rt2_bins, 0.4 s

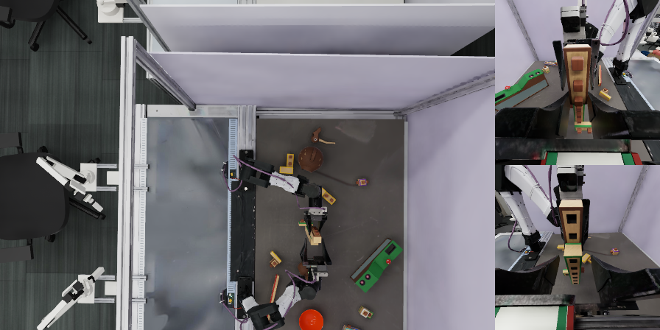R 300 2 236, 0 98 18, 100 0 -3, 68. L 297 45 245, 0 -100 8, -100 0 2, 31. Camera 56 289 2009, -3 2 -100, 100 1 -3

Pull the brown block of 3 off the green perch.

0 128 128 128 128 128 128 63 128 128 128 128 128 128 255
